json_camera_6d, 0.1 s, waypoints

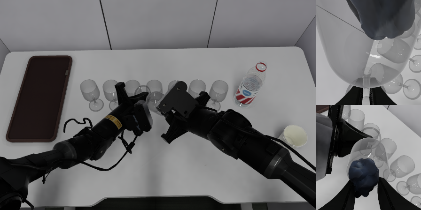R 32 15 677, -44 -15 89, 67 -71 21, 24. L -38 -22 777, 54 -53 65, 28 85 46, 7. Camera 866, 0 -47 -88
{"right": {"position": [0.032, 0.015, 0.677], "rotation": [-0.598, -0.688, -0.412, 0.673, -0.710, 0.209], "gripper": 0.024}, "left": {"position": [-0.038, -0.022, 0.777], "rotation": [0.793, 0.065, -0.606, 0.279, 0.845, 0.455], "gripper": 0.007}}

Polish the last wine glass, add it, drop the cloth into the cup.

{"right": {"position": [0.034, 0.018, 0.681], "rotation": [0.248, -0.968, -0.030, 0.867, 0.208, 0.453], "gripper": 0.000}, "left": {"position": [-0.038, -0.023, 0.776], "rotation": [0.793, 0.063, -0.607, 0.279, 0.847, 0.452], "gripper": 0.000}}
